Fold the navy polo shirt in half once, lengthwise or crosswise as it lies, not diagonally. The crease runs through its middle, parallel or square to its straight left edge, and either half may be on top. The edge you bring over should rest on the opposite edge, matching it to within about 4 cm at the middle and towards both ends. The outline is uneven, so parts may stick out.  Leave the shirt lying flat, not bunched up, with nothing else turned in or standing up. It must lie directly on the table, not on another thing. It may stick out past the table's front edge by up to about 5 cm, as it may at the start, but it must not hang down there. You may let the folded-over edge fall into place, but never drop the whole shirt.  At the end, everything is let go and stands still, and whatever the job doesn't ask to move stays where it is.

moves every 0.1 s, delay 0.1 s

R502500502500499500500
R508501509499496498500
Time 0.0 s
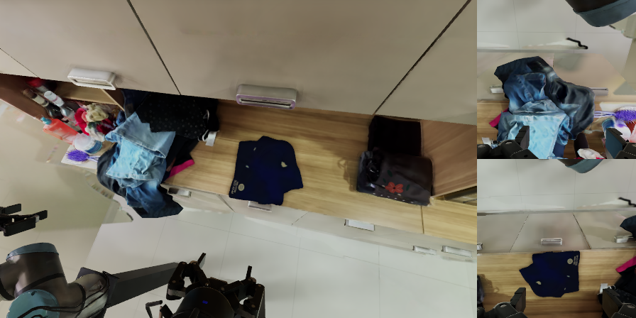C567 R481617242507590544403496524088 L335642274509588547402499521088

R517502520499491496500
R528504534498486493500
R538509549497480490500
R547516564497474488500
R553525578496469485500
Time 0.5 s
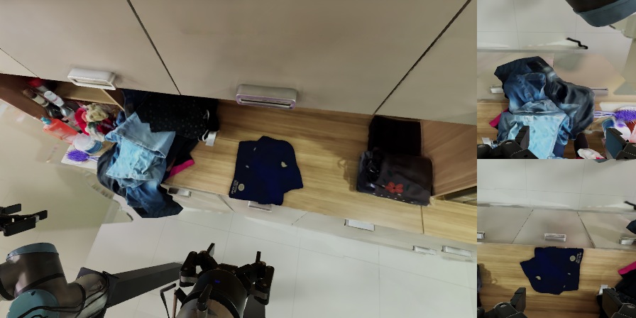C567 R488618251507590543401502511088 L335642274509588547402499521088

R556536590496464483500
R555548600495460481500
R552562607495457480500
R538552584496466484500
R532563586496465484500
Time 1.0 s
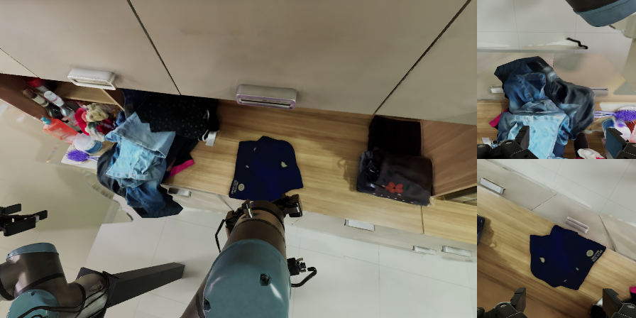C567 R504630280507590542406520472088 L335642274509588547402499521088

R526574587496463483500
R521590592496460481500
R514575573497468485500
R508584572496466484500
R501592568496465484500
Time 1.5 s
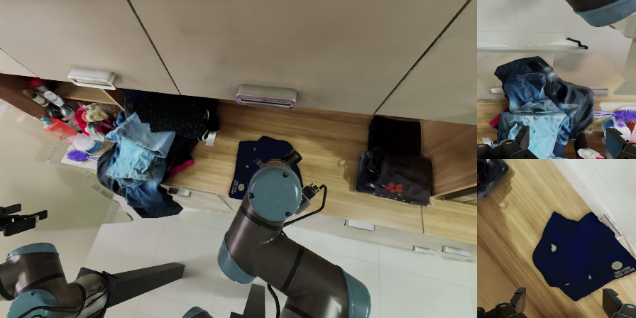C567 R510652305507591542427533440088 L335642274509588547402499521088

R495602568496463483500
R490609564496462482500
R485609556497463483500
R482603546497466484500
R481591535497471486500
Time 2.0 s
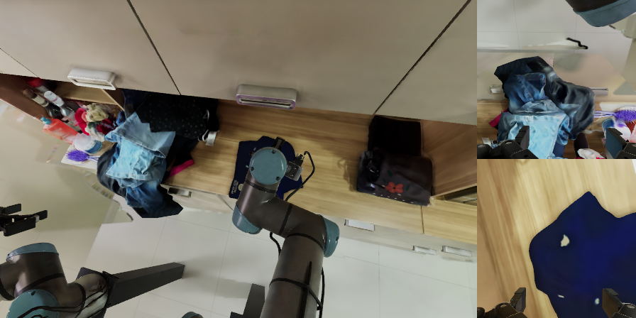C567 R508682324507591542461541417088 L335642274509588547402499521088

R482575526498476489500
R486555517498483492500
R490536510499489495500
R494521505499494497500
R497512502499497499500
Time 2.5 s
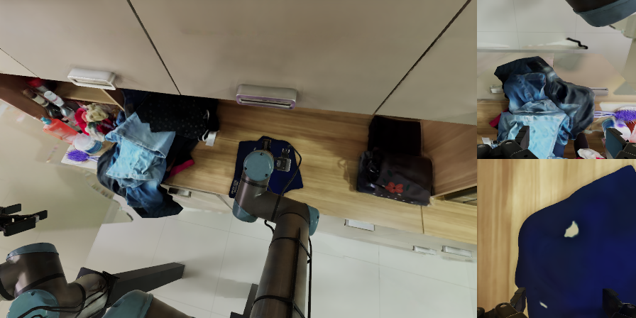C567 R503700330508591542482542411088 L335642274509588547402499521088

R498506501
R499504500
hold
hold
hold
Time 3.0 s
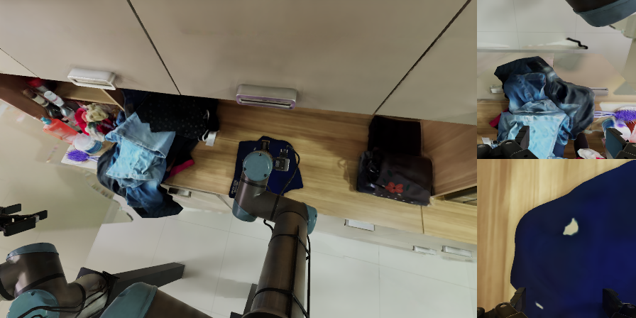C567 R503702330507591541484542411088 L335642274509588547402499521088

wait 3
R501500506498500500500
R503500512496500501500
R504501517493500501500
R505501520492500501500
R505502522491500501500
R505502522490500502500
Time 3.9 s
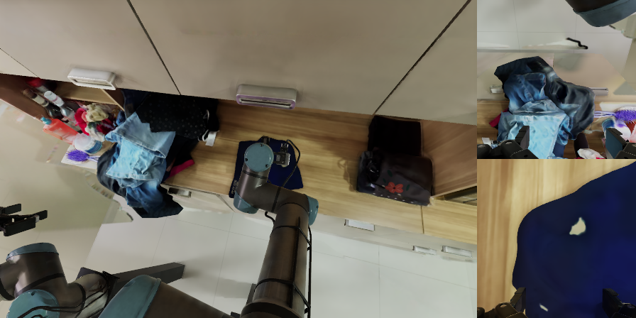C567 R504702335506593536484536408088 L335642274509588547402499521088

R504502521491500502500
R504502521490500502500
R504503521490500502500
R504503522490500502500
R505503522490500502500
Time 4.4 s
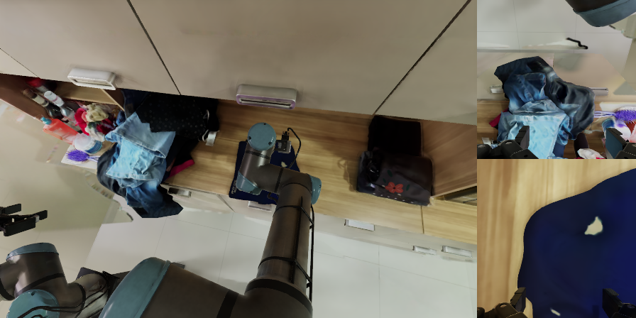C567 R505703341504596526483526405088 L335642274509588547402499521088

R505504523490500502500
R505504523490500502500
R504504521491500501500
R504504521491500501500
R504505521490500501500
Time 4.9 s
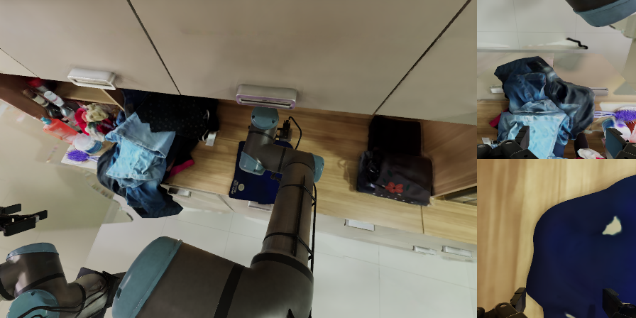C567 R506704348503599516483516403088 L335642274509588547402499521088

R504506521490500502500
R505507522490500502500
R505507522490500502500
R505507522490500502500
R504507520490500502500
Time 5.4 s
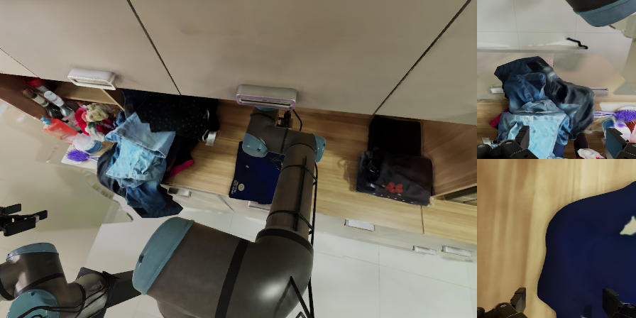C567 R507706355501600506483506402088 L335642274509588547402499521088

R503511515493500501500
R502515511495500500500
R502520507
R502522505
R501520504
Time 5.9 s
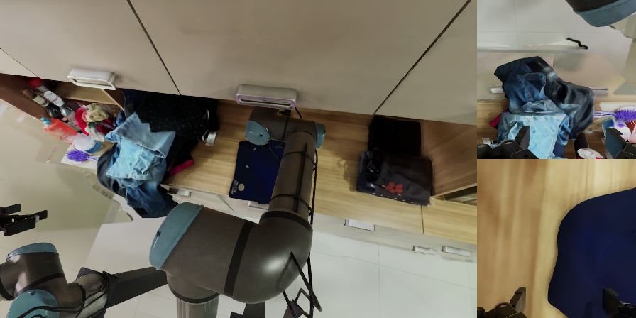C567 R508710358500600500483500401088 L335642274509588547402499521088

R501515503500500500460
R501510502500500500460
R501505501500500500460
R501503501
R500501500500500500460
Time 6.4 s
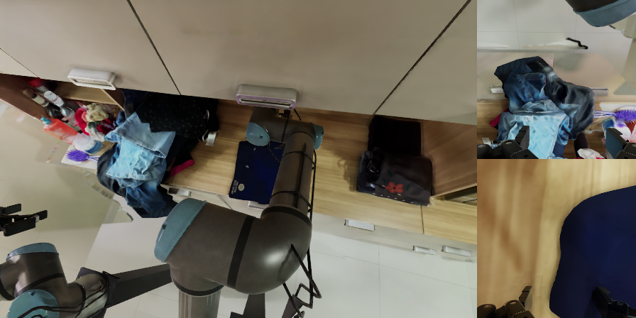C567 R508713359500600499483499401059 L335642274509588547402499521088

R500501500500500500460
R500501500500500500460
R500501500500500500460
R500501500500500500462
R500502498499500500475
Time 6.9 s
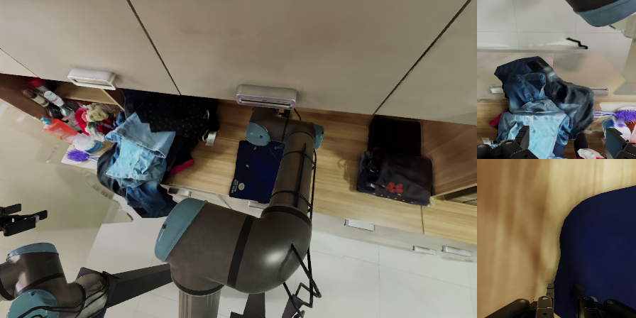C567 R508713360500600500483500401011 L335642274509588547402499521088

R500502497499500500489
R500501498500500500491
R500501498500500500491
R500501499500500500491
hold
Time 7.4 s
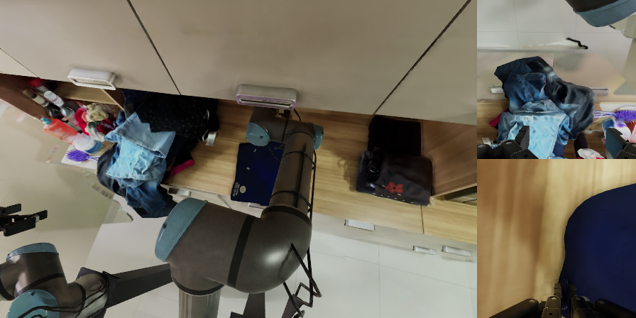C567 R508714359500600500483500401010 L335642274509588547402499521088

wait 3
R500493500502500500491
R500487500505500499491
R500481500507500499491
R500476501509500498491
R500474501510500498491
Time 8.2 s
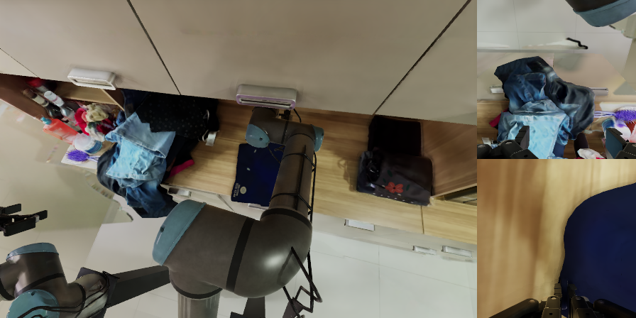C567 R508711359501600503483503401009 L335642274509588547402499521088

R500473501511500498491
R500476501510500498491
R500476500510500498491
R500476499510500498491
R500475499510500498491
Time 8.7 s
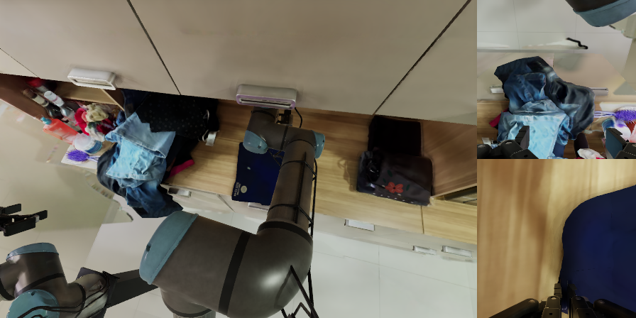C567 R508704359503599514483514402009 L335642274509588547402499521088

R499474498510500498491
R499473498510500498491
R499472498511500498491
R499474498510500499491
R499474497511500498491
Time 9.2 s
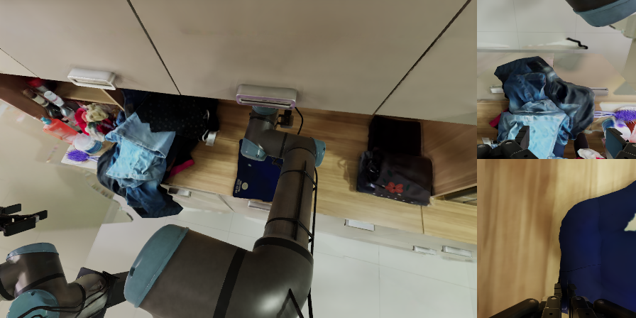C567 R508697358505597524484524404009 L335642274509588547402499521088

R499474496511500498491
R499474496512500498491
R499473495513500498491
R499473495513500498491
R499475495512500498491
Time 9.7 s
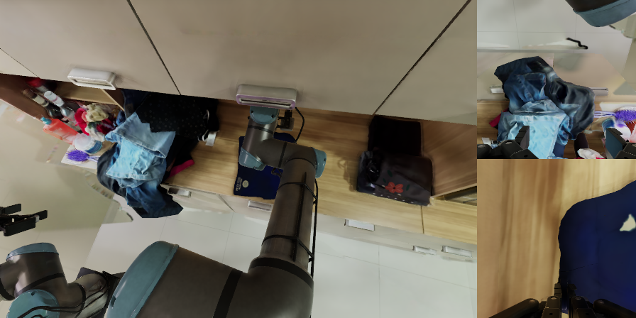C567 R508691356506594534484535408009 L335642274509588547402499521088

R498476493513500498491
R498476492515500497491
R497476490516500497491
R497477490517500497491
R498482492513499497491
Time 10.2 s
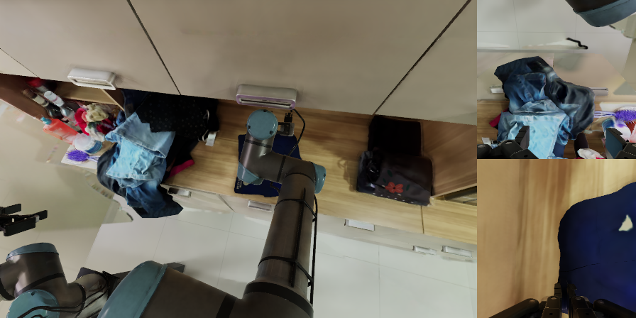C567 R507684354508588547485548414009 L335642274509588547402499521088

R499487495509499498491
R499491497506500499491
R500494499503500499491
R500496500
R500496501
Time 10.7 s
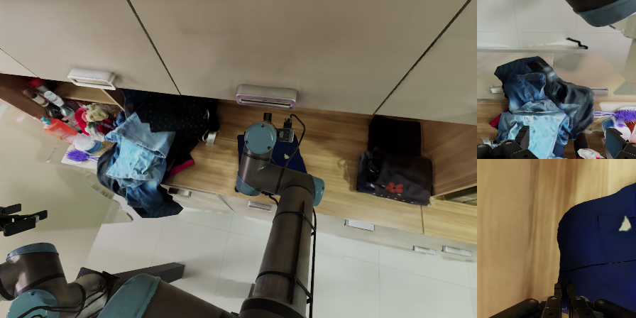C567 R507682352509584554486554417009 L335642274509588547402499521088

R500497501
R500498501
hold
hold
hold
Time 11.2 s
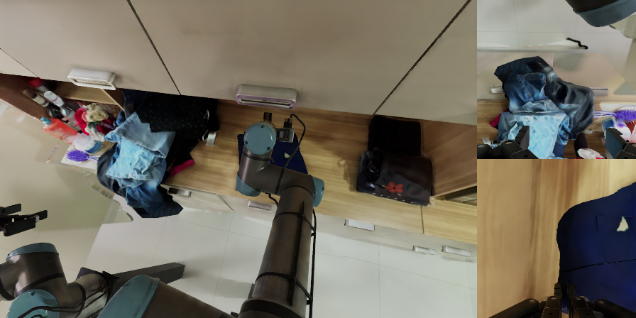C567 R507681352510584554486555418009 L335642274509588547402499521088

hold
R499499495502500500491
R498498489505500500491
R496497483507500499491
R496497479508500499491
R496496477509500499491
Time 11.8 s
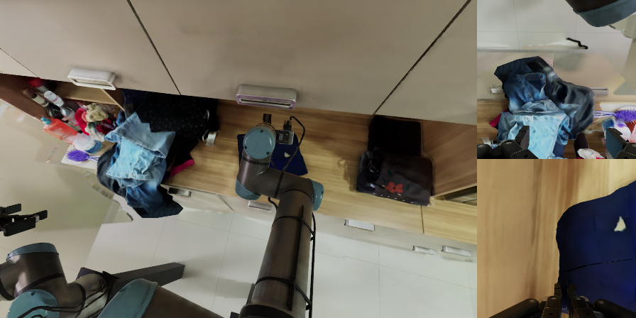C567 R506680350510581558486558420009 L335642274509588547402499521088

R496496476509500498491
R496496476510500498491
R497497480508500498491
R496499480508500499491
R496500480507500499491
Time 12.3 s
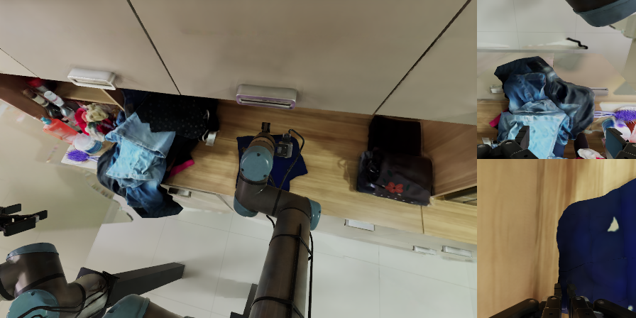C567 R505679344512575565487566426009 L335642274509588547402499521088

R496502478508500499491
R496503477508500499491
R496503476508500498491
R496504475509500498491
R495504475509500498491
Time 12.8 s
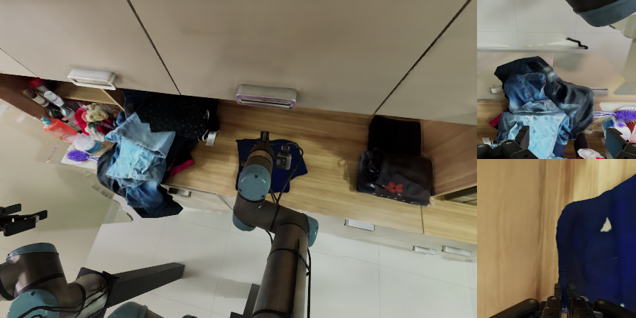C567 R504679337513569571488572432009 L335642274509588547402499521088

R496503476508499498491
R496505477508499498491
R496507477508499499491
R496509477509500499491
R496511477509500499491
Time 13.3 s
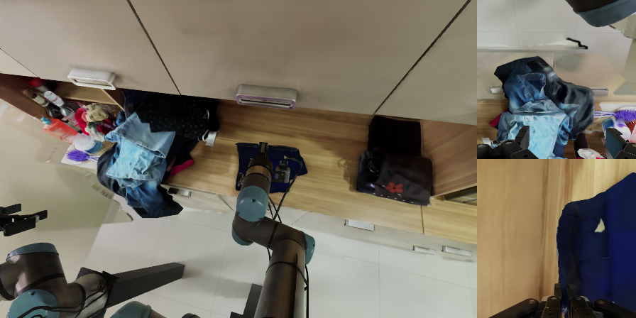C567 R503680331513562577490578439009 L335642274509588547402499521088

R495513477509500498491
R495513477509500498491
R495513477509500498491
R496511480508500499491
R496512481507500499491
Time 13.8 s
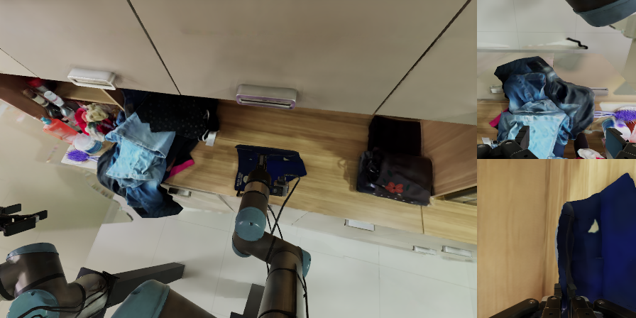C567 R502683324514554583491584447009 L335642274509588547402499521088

R497514481506500499491
R497515481506500499491
R496516480506500499491
R496517480506500499491
R496517480506500499491
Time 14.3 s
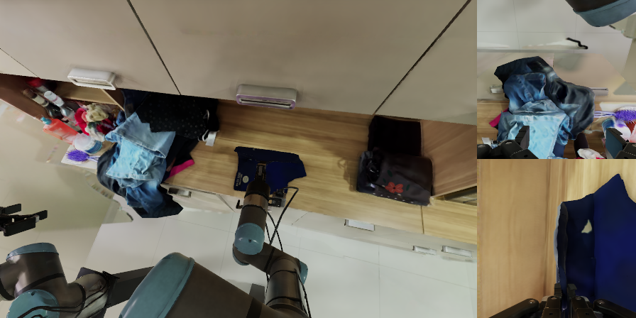C567 R501686319515548587492588453009 L335642274509588547402499521088

R496517480506500499491
R497515483505500499491
R497516484505500499491
R497517485505500500491
R497519485505500500491
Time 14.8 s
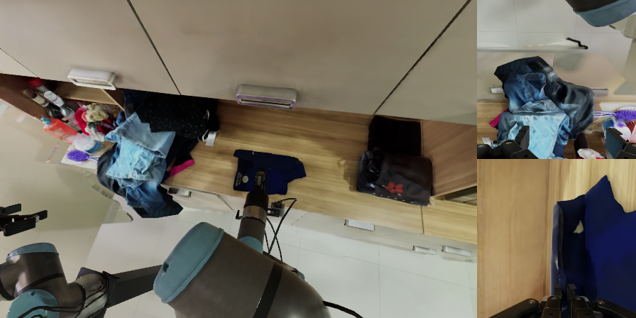C567 R500691314516542589493591458009 L335642274509588547402499521088

R497520485505500500491
R497521485504500499491
R497522485504500499491
R497519487504500499491
R498515490503500500531
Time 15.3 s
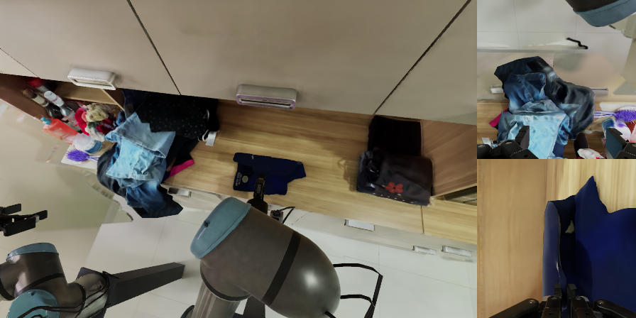C567 R500696310516537591494593463009 L335642274509588547402499521088

R498510493502500500531
R499506495501500500531
R499504497500500500531
R499503498500500500521
R499502498499500500505
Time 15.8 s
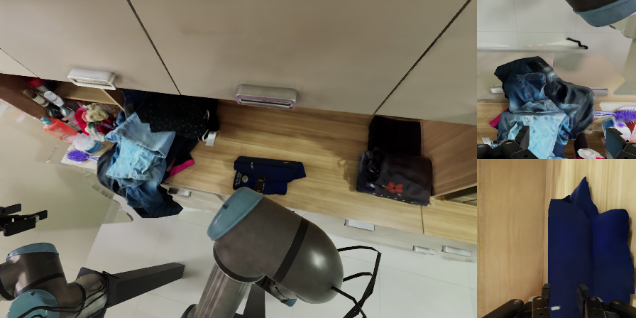C567 R499699308516535592494594465040 L335642274509588547402499521088

R500502499
hold
hold
hold
hold
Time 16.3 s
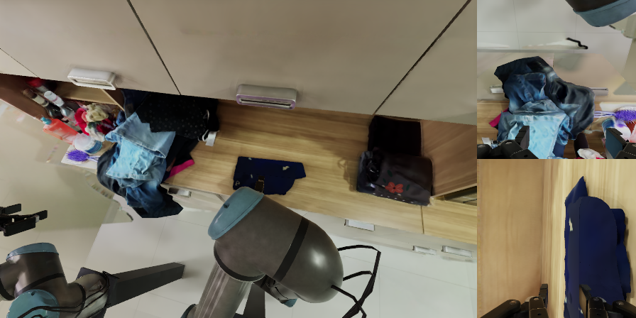C567 R499699308516536592494593464040 L335642274509588547402499521088

hold
hold
R499494496498500501526
R498490492496500501526
R497486488494500502526
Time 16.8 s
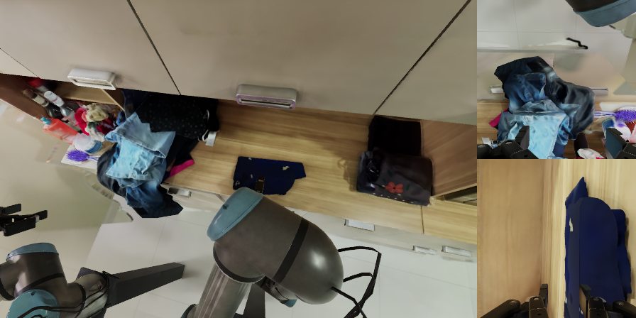C567 R499698307516538591494593463046 L335642274509588547402499521088

R497484486493500502526
R497483485492500502514
R496483484491500502500
R496484485492500502500
R497482489492500501522
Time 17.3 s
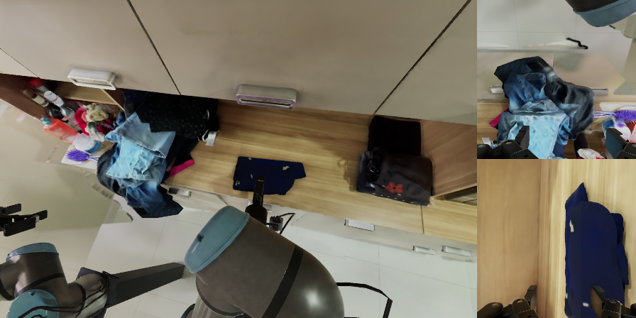C567 R499693304515545588492589456066 L335642274509588547402499521088

R498481493492500501522
R499479496492500501522
R499478498491500502522
R499477499491500502509
R499476500491500502500
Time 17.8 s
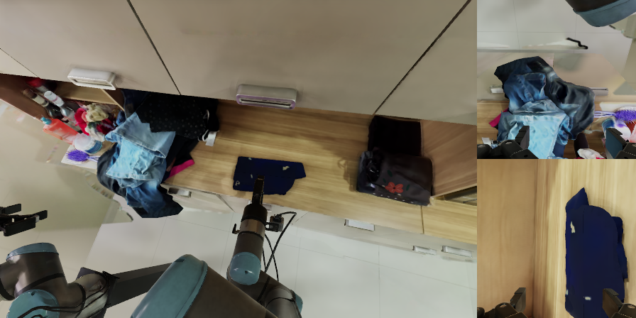C567 R498687302515552584491585448088 L335642274509588547402499521088

R499475501492499502500
R499475501492499502500
R499481501494499501500
R499487501496500501500
R500493501
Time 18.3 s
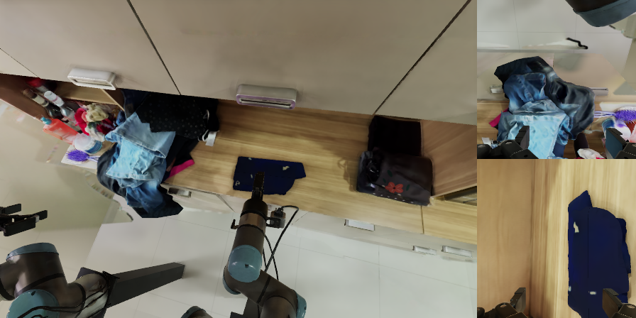C567 R498681302514559579490581442088 L335642274509588547402499521088

R500496501
R500498501
hold
hold
hold
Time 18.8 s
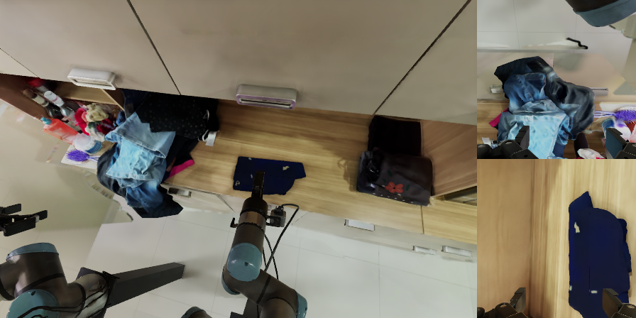C567 R498680302514560579489580441088 L335642274509588547402499521088

hold
hold
hold
hold
hold
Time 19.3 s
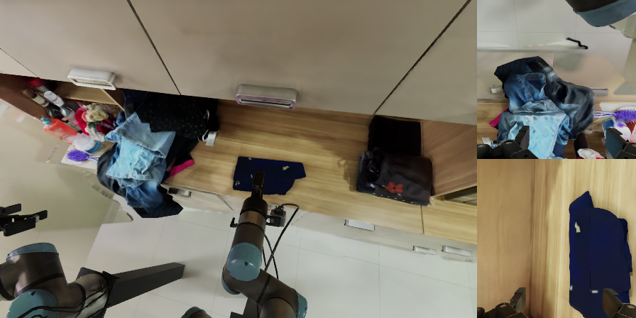C567 R498680302514560579489580441088 L335642274509588547402499521088

hold
hold
hold
hold
hold
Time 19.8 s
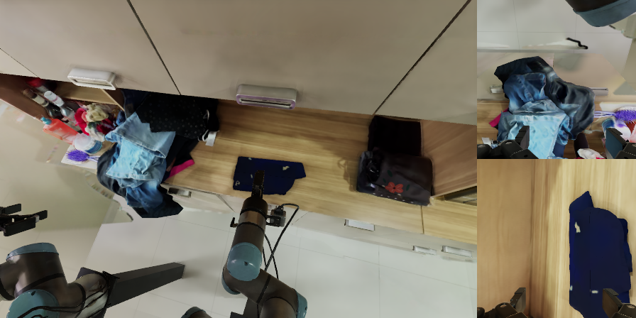C567 R498680302514560579489580441088 L335642274509588547402499521088

hold
hold
hold
hold
hold
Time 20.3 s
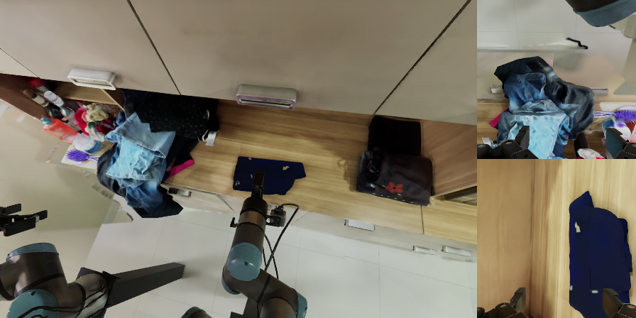C567 R498680302514560579489580441088 L335642274509588547402499521088

done
